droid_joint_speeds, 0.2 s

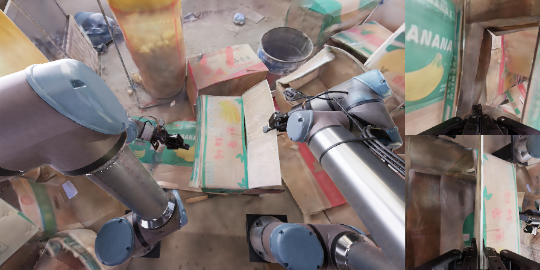R joints -90 -79 -128 -62 125 3, 374 -229 380, 1 58 -82, 3 82 58, 5. L joints -61 -111 -133 -74 47 229, 364 96 197, -15 -86 -48, 12 -50 86, 0. Camera 82 0 945, 42 3 -91, 3 -100 -1

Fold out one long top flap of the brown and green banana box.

[0.00, 0.00, 0.00, 0.00, 0.00, 0.00, 1.00, -0.12, -0.05, -0.09, 0.38, -0.10, -0.14, 1.00]
